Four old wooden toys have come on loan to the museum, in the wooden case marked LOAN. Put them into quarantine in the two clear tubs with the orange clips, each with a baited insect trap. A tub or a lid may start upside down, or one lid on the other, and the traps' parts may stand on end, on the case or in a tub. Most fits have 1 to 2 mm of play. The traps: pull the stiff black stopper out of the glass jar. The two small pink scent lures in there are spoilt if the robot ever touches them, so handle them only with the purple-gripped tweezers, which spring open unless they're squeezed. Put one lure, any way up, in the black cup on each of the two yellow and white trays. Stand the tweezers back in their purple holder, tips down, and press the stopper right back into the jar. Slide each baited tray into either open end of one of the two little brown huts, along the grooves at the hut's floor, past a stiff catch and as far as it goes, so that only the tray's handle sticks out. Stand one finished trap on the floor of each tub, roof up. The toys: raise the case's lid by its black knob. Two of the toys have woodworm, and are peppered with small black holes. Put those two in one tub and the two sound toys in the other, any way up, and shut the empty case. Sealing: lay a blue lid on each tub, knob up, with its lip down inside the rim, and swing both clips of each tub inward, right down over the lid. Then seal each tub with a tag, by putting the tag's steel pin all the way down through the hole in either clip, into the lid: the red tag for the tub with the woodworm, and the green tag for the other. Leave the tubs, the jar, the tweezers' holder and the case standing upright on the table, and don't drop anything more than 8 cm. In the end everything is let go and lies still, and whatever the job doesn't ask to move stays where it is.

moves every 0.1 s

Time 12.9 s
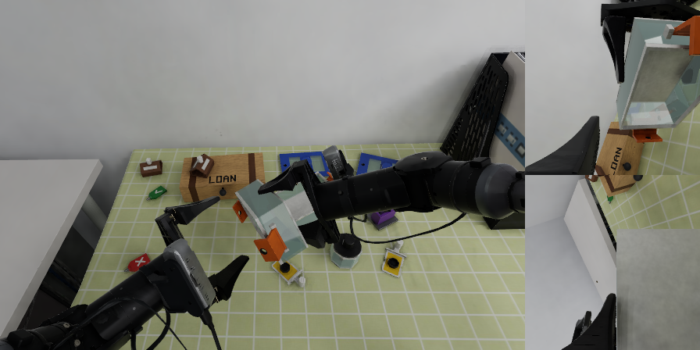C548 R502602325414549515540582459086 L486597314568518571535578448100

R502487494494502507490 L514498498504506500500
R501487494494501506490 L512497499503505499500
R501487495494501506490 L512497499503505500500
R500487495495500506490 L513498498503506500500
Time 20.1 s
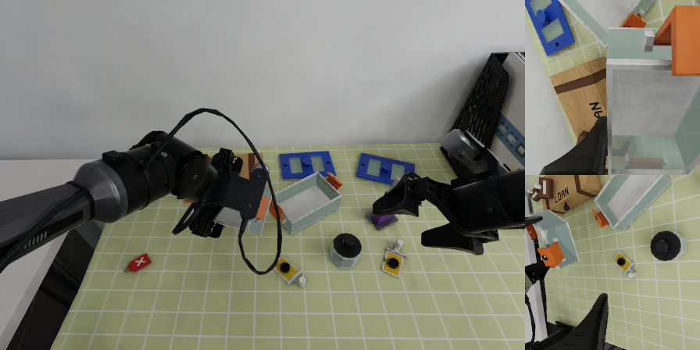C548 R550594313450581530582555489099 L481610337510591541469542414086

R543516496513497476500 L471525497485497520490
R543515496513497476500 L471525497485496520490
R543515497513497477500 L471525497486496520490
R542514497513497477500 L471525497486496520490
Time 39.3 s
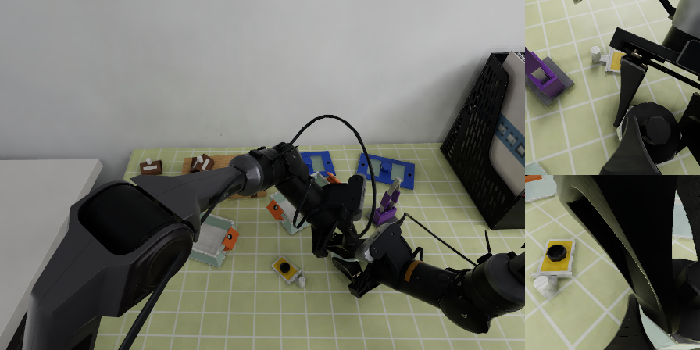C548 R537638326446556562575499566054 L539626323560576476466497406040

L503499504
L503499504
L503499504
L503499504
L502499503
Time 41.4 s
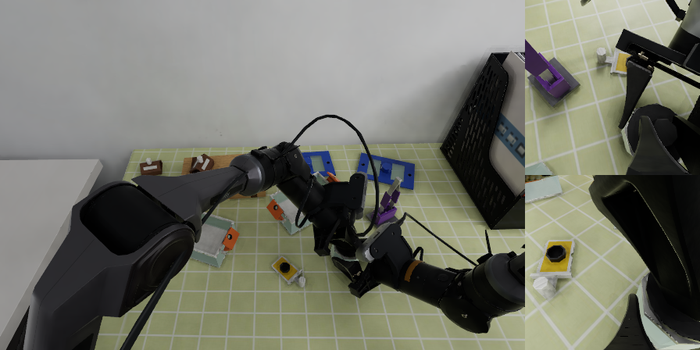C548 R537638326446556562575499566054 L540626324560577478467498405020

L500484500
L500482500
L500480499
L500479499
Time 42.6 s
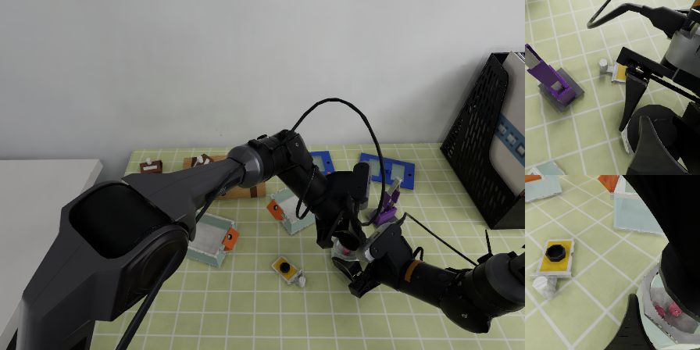C548 R538638326446557562575499566054 L541619324561576478467499406020

hold
hold
hold
hold
R499500501500500500520
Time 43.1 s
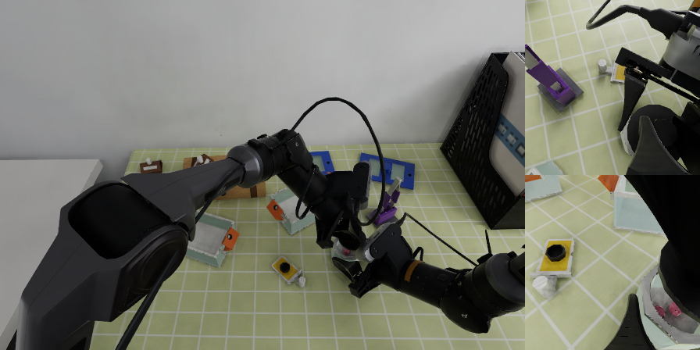C548 R538638326446557562575499566056 L540619324561576478467499406020

R499500501500500500520
R500500500500500500514
hold
hold
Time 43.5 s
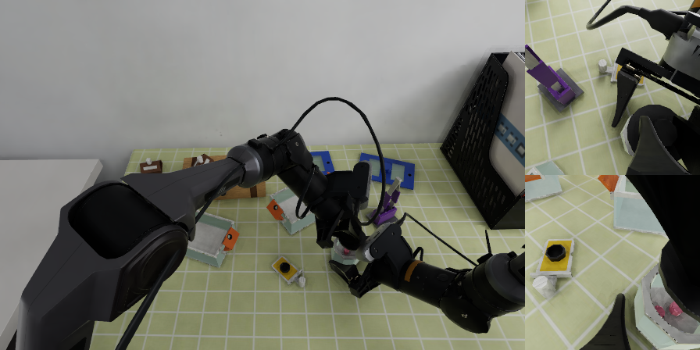C548 R538638326446557562575499566073 L540619324561576478467499406020

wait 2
R505487495 L497494501
R510474489 L494488502
R510475488 L494487502
R516474493499502497500 L486477502500496500490
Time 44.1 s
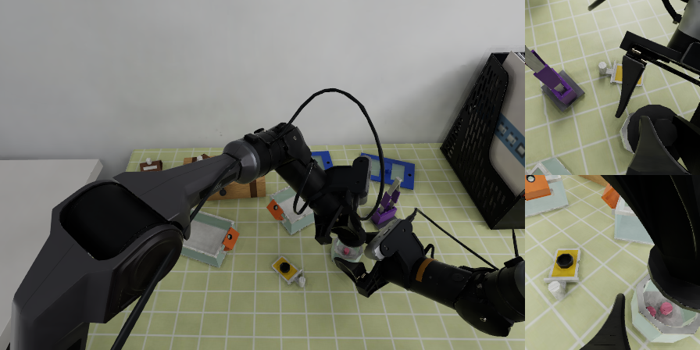C548 R539630324445555563575498566073 L539615324561576478467499406020

R522471500499505494500 L478468501500492500490
R531476510500509490500 L467474497499486501490
R536485519501513487500 L460487494498481501490
R528492519502510490500 L469500496499484501490
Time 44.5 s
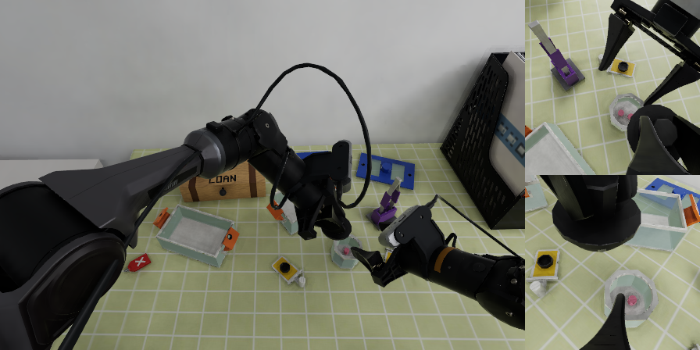C548 R547624326456560567580491560073 L529606322563577485479498402020

R531493521501512489500 L469504499499481501490
R536492522500514488500 L467502499499478500490
R529493518500511490500 L474501500499482500490
R530493513496512491500 L471500500500481500490
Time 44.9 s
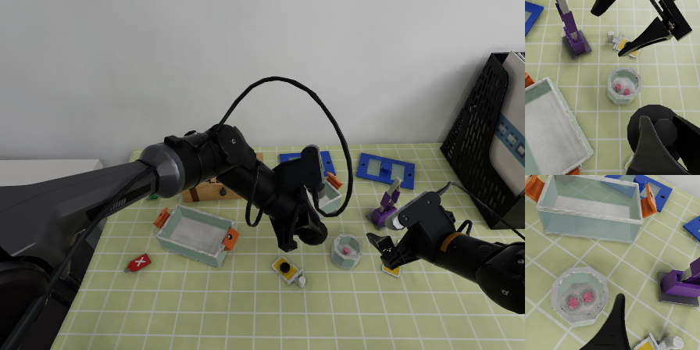C548 R557623332472564571585482550073 L520606320563577496498497400020

R531493511493512491500 L466501498500479500490
R525493508494510493500 L473502499500483500490
R515491502492506497500 L471501500499481500490
R507489498489503501500 L466501499499478500490
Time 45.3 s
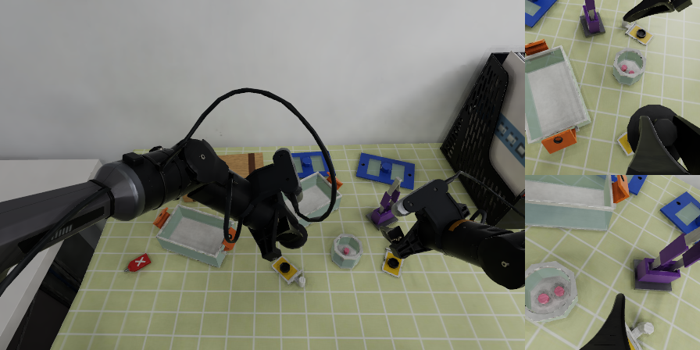C548 R563622333483572568588479544073 L510605318562578508517497401020

R504489499491502502500 L472502500499482500490
R499488498491500503500 L468502499500481501490
R494486499494497506500 L478503501500487501490
R485478499493494510500 L471503499500483502490
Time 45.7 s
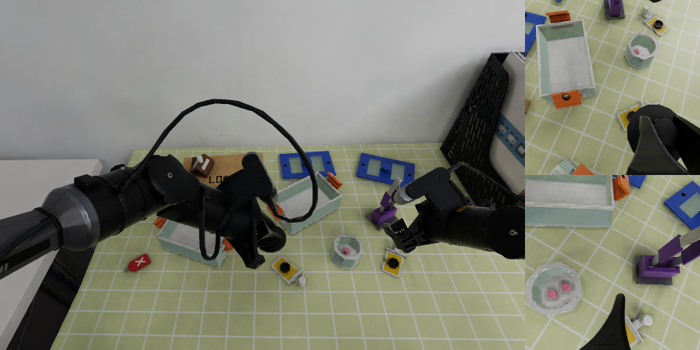C548 R563619333481577560588487545073 L502604317560578518534496406020

R486481500495495509500 L479503501500488501490
R490476507492497508500 L470503499500483501490
R496473514490498506500 L463502498500480502490
R499479512491499504500 L470503499500483502490
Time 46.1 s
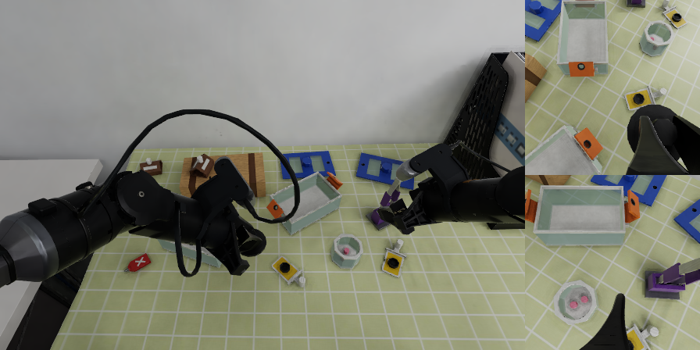C548 R559611336471579554587498549073 L493603315555579527549495413020

R512491514489503499476 L468502499500482502490
R524499519487507494476 L463502499500480501490
R523500517489508494487 L469502500500483501490
R515500508493505496500 L466502499500481501490
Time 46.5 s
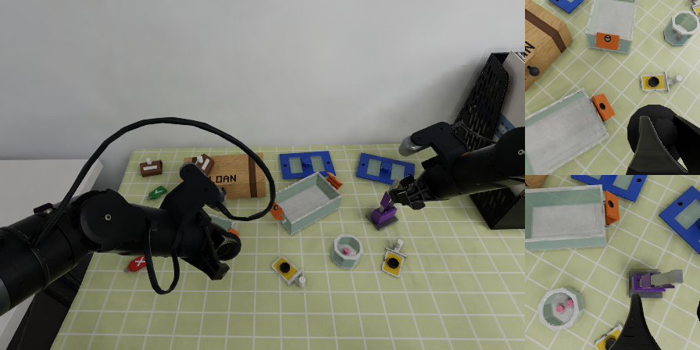C548 R564610342478586547590500544050 L483603314548580536564495424020

R507500501496502498500 L462501498500479502490
R503500499 L470502499501483501490
R502499499 L467502498501482501490
R503498500 L463501497500480501490
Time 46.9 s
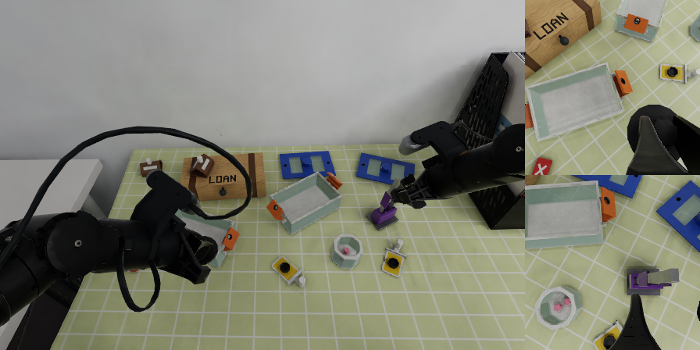C548 R565610342478587545590500544050 L473602313539581544578496438020

R502498500 L470501498500483501490
R502499500 L468502497500482502490
L463503494499481502490
L470504495498484501490
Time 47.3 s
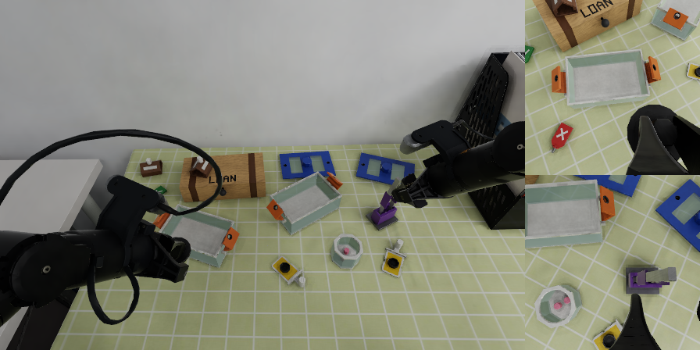C548 R565610342479587544590500543050 L462601312528581552589497455020

L470504494498485501490
L472503494498485501490
L470503494499485501490
L479504496499490502490
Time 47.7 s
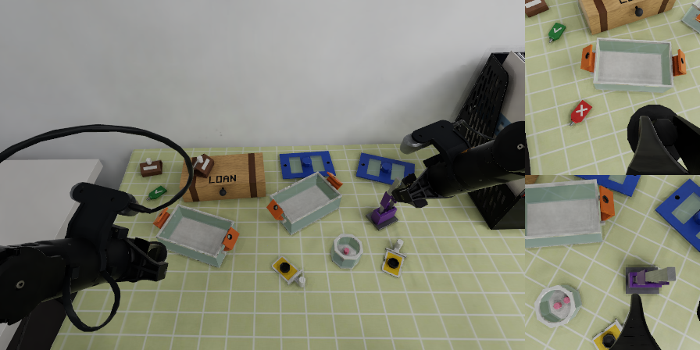C548 R566610342479587544590500543050 L453601310519581555595497470020

L483504497499491502490
L485504497499492501490
L484503497499492501490
L485504498499493501490
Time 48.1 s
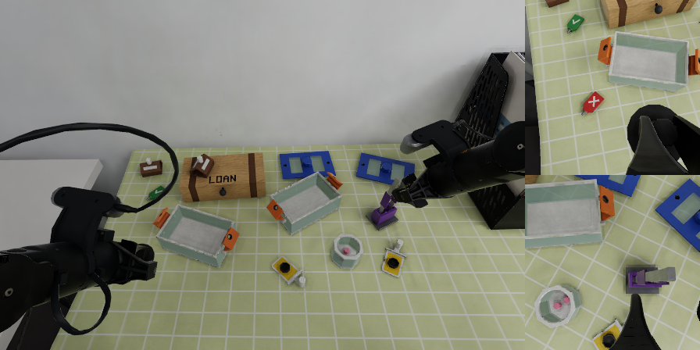C548 R566610342479587544590500543050 L449601309514582556598498479020

L488504498499494501490
L489504498499495501490
L489504498499495501490
L489504498499495501490
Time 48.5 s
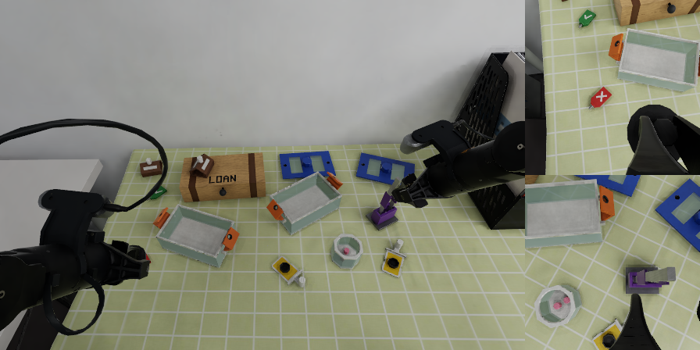C548 R566610342479587544590500543050 L446600309511582556599498484020

L491504499499496501490
L494504499
L496504500
L498504500
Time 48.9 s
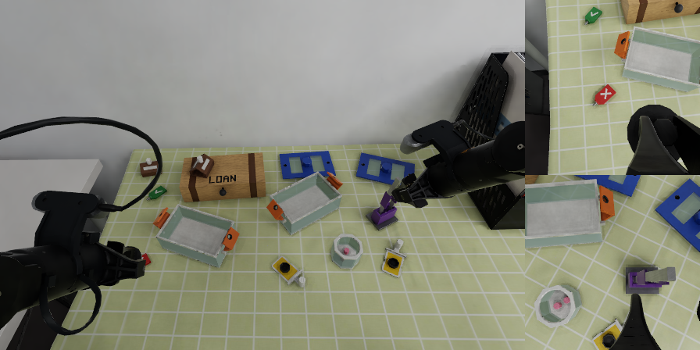C548 R566610342479587544590500543050 L444601308509582556599498487020

L498504500
L498504500
L498503501
L499501501
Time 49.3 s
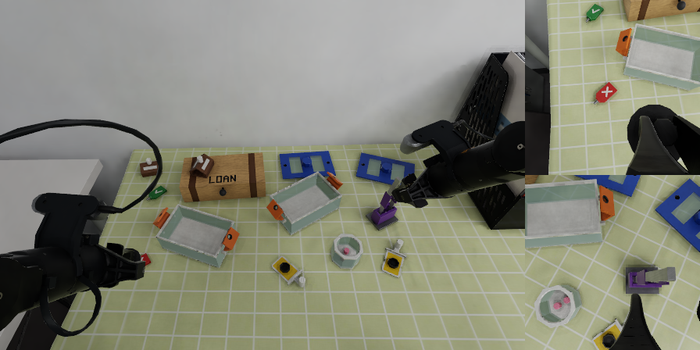C548 R566610342479587544590500543050 L444601308509583556599498488020

hold
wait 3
R497512505
R496522509501500499500
R495521510
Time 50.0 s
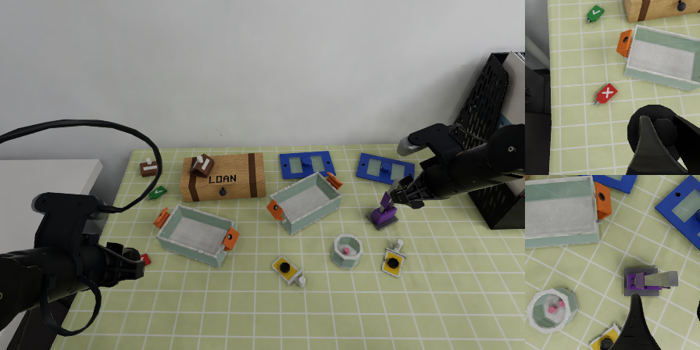C548 R566614344480587544591499542050 L444601308509582556599498488020

R494521509
R493520506
R493519506502498500500
R493517504
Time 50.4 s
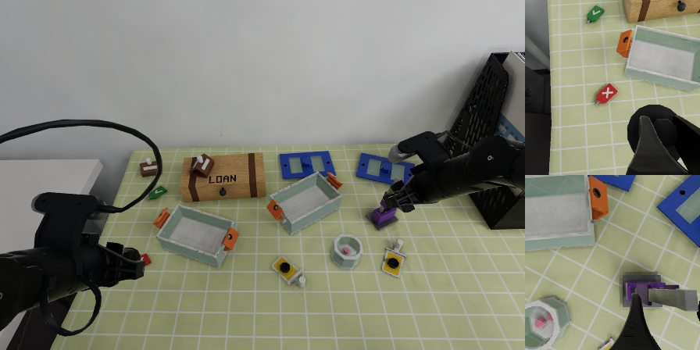C548 R565620347481587545590498543050 L444601308509582556599498488020

R494514503
R494511503
R495510502
R495510502
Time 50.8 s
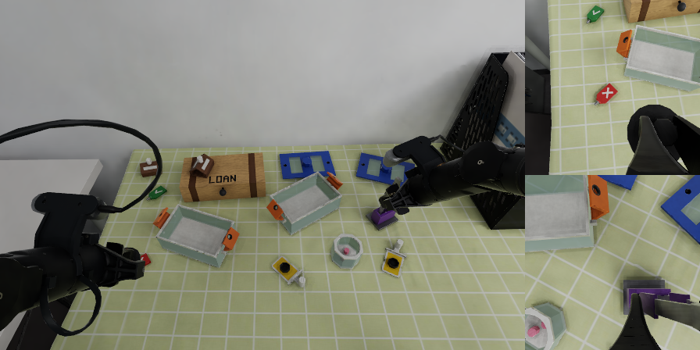C548 R564623348480587545590498543050 L444601308509582556599498488020

R495510502
R495510501
R495507500
R496504499
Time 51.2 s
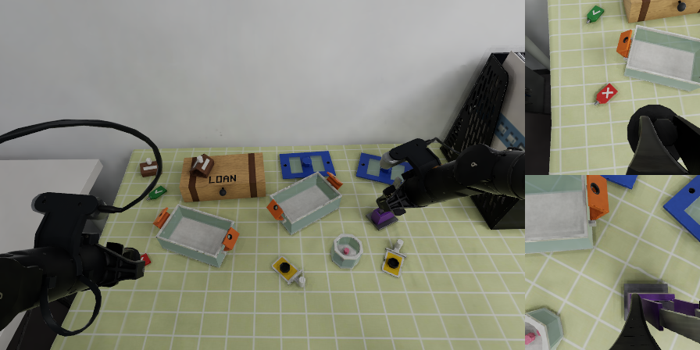C548 R564625349480587545590498543050 L444601308509582556599498488020

R496503498
R497502498
R497502498
R497502498
R497502498
R498501499
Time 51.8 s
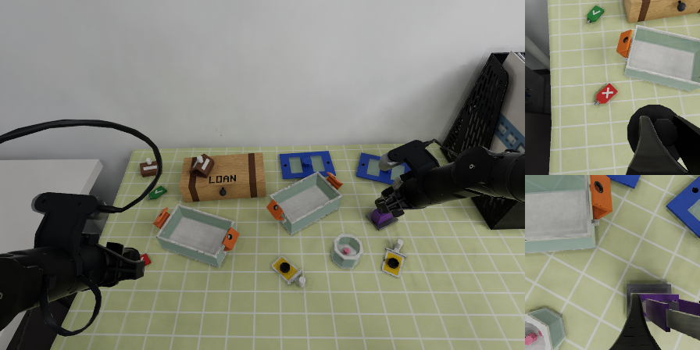C548 R563626348480587546590498544050 L444601308509582556599498488020

hold
hold
hold
R500500500500500499473
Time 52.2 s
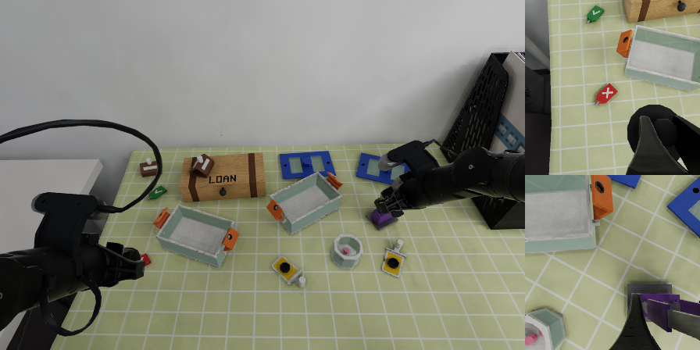C548 R563626348480587546590498544043 L444601308509582556599498488020

R500500500500500499473
R500500500500500499486
hold
hold
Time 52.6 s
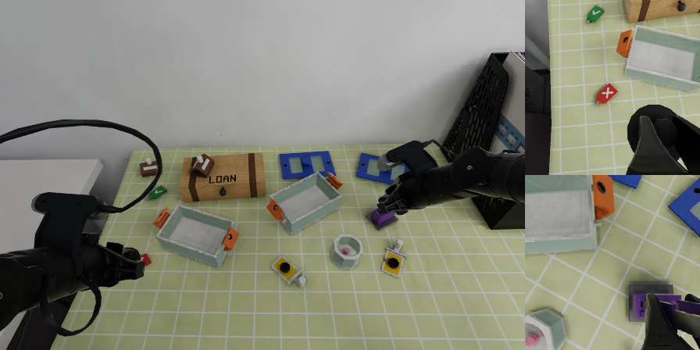C548 R563626348480587546590498544024 L444601308509582556599498488020

hold
hold
hold
R501492500
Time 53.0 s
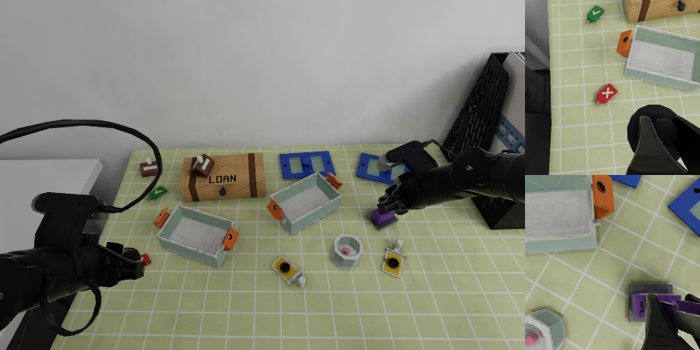C548 R563626348480587546590497544024 L444601308509582556599498488020

R501485500
R500479499
R499473500
R499471500
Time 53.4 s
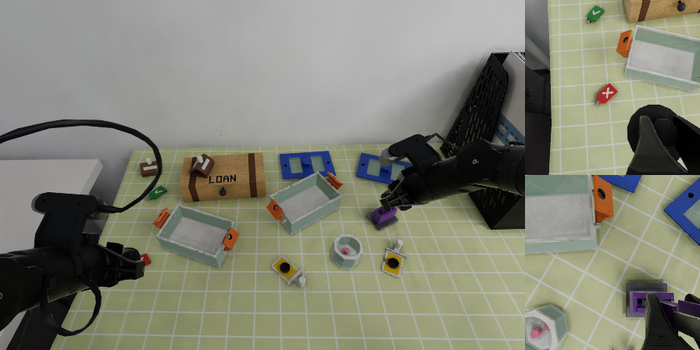C548 R563621348481587545590497544024 L444601308509582556599498488020

R499471500
R499469500
R499468499
R488473489500498502500
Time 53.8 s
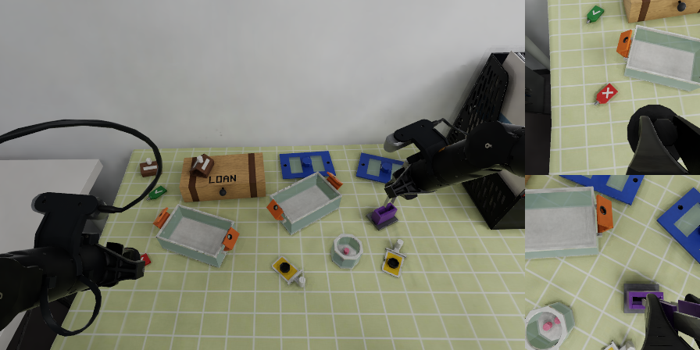C548 R563613348481587545590497544024 L444601308509582556599498488020

R477480479500497502500
R476487478500496502500
R474496474499496502500
R473503470498495501500
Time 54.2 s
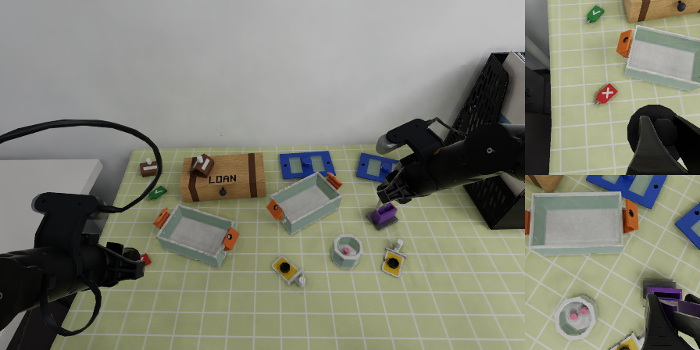C548 R555610342477587544587498548024 L444601308509582556599498488020

R471504469499495501500
R479502479500497501500
R483499485502498502500
R484498487502498502500
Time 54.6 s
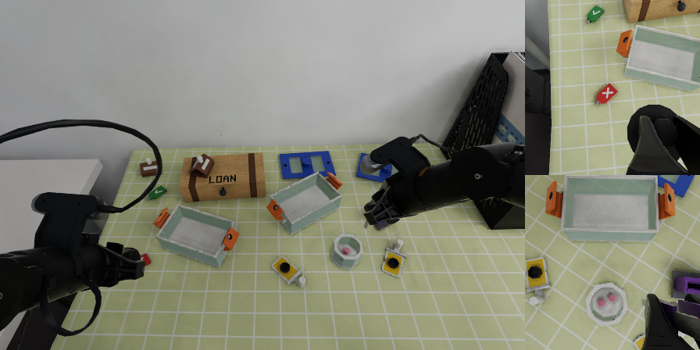C548 R548612334475588542585499552024 L444601308509582556599498488020

R484498487502498502500
R486498489
R489498491501499502500
R491498493
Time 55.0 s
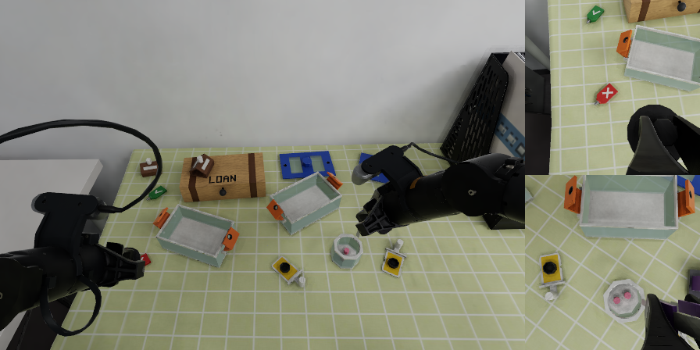C548 R544613330474587541584499554024 L444601308509582556599498488020

R492498494501499501500
R492497494
R492497494502499501500
R493497494
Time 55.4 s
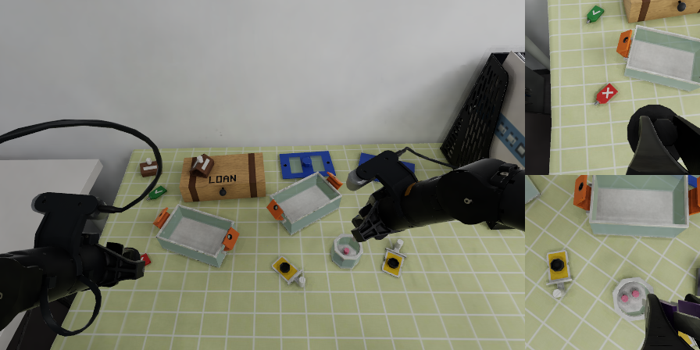C548 R542613328474587541583499555024 L444601308509582556599498488020

R495497496
R497496498
R498496500
R498496500
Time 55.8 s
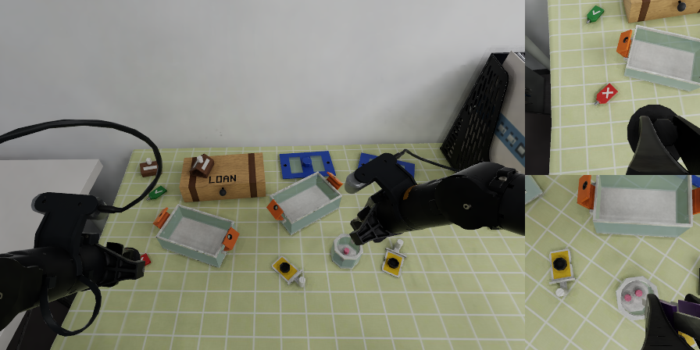C548 R541613327474587541583499555024 L444601308509582556599498488020

R498496500
R498496500
R499497500
R499498500
hold
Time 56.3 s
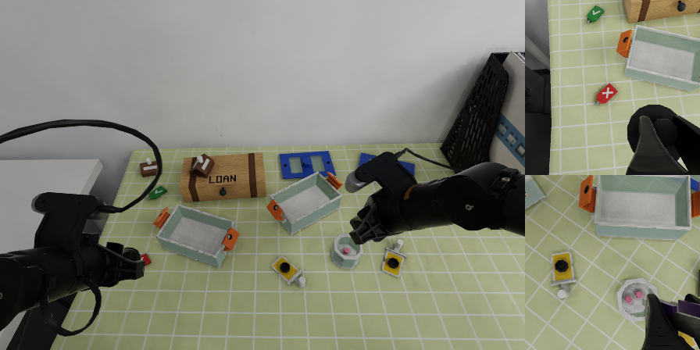C548 R541613327473587542583499555024 L444601308509582556599498488020

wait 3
R499501500497506502500
R498502500494513503500
R498503500492518504500
R498504501491521504500
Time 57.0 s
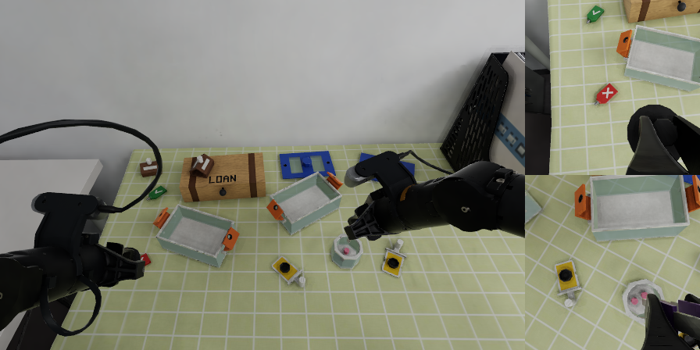C548 R540613327475587542590505543024 L444601308509582556599498488020

R499505501490521503500
R499505500490521503500
R499507500493514501500
R500510499495508500500
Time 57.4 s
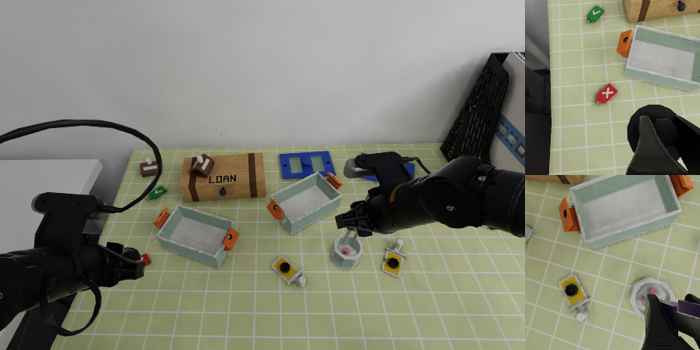C548 R539614327479589540597512523024 L444601308509582556599498488020

R500513499497502499500
R500516499
R499520499
R499522498
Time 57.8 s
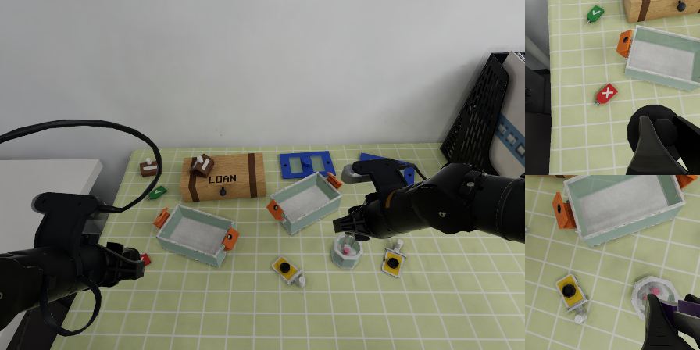C548 R539618327479590539597513522024 L444601308509582556599498488020

R499520498
R500515499
R500512500
R500512500
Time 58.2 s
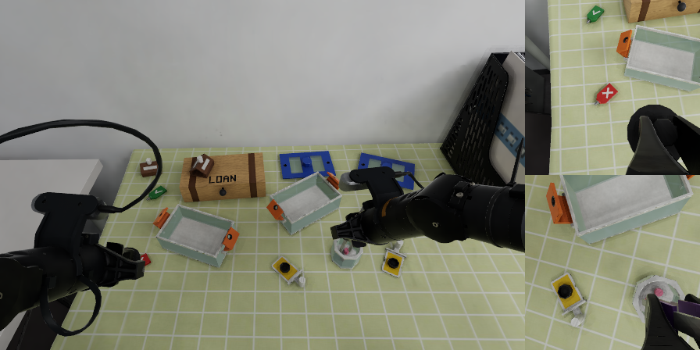C548 R538621326479590539597513522024 L444601308509582556599498488020

R500513499
R500514498
R500514498
R500513499
